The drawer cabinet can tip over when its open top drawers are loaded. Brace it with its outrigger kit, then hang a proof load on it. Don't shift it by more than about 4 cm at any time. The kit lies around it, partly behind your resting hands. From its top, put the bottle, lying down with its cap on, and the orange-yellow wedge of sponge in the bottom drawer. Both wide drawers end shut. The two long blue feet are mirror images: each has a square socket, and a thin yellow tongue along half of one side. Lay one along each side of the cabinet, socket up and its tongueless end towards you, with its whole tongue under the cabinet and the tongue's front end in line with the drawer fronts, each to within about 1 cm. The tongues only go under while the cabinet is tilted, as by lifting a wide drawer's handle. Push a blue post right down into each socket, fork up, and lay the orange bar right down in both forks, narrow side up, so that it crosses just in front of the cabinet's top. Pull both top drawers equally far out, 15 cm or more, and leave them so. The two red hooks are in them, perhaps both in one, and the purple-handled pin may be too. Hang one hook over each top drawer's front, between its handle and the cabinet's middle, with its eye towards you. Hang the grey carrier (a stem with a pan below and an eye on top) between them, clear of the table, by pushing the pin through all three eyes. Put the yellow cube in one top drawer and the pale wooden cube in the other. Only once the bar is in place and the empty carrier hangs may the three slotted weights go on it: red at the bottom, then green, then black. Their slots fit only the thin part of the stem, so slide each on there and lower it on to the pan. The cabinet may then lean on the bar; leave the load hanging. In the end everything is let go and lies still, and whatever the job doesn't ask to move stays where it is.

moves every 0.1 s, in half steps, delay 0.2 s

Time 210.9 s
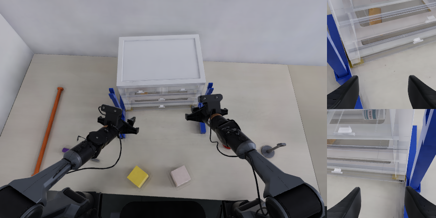C566 R534698340473567569596515523048 L463701332527569567595491471054

R433544518516486505500 L469558492493474512500
R435542520516494505500 L467564488491468513500
R437540522516500505500 L465566488489466515500
R443534520516508503500 L467558486491468515500
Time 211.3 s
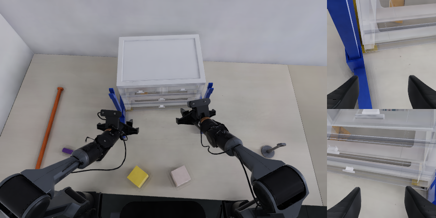C566 R524706343466562571593516532048 L459710331514573567599493487054

R449526519516512501500 L469550486493472512500
R451518517516516497500 L477532489497480510500
R451514517516520495500 L484520493498488508500
R451512511514522493500 L488510495500494506500
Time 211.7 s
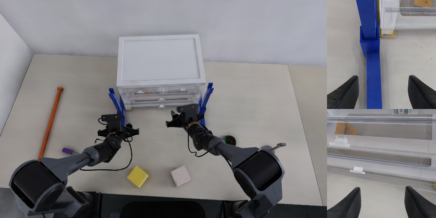C566 R515715344468557576595514529048 L456718329500577564600498503054

R454512509513524491500 L490506497500498506500
R468504506510518493500 L492504496500500506500
R474502504508516494500 L494504496500502506500
R474500502508514494500 L494502498500502508500
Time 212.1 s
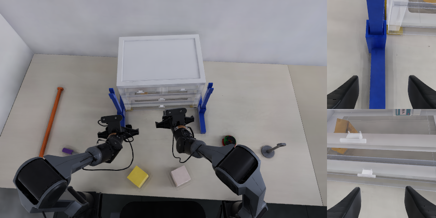C566 R507719345480554582598508519048 L455719329498577563600498506054

R476500501508516494500 L494502498502502508500
R476500499506512494500 L494502498502502506500
R480498499504510496500 L494502498502502506500
R482496499504510496500 L494502498502504506500
